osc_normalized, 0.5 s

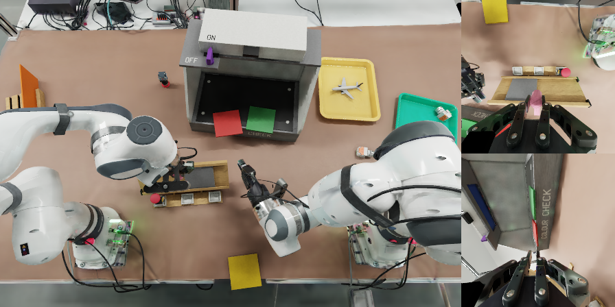R 207 -14 124, 89 42 -19, -21 1 -98, 12. L 150 205 209, 1 -1 -100, -8 100 -1, 26. Camera -88 16 1042, 35 1 -94, 0 -100 -1

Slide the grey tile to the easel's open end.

[-0.388, 0.168, 0.091, -0.070, 0.105, -0.223, 0.96, 0.000, 0.000, 0.000, 0.000, 0.000, 0.000, 0.99]
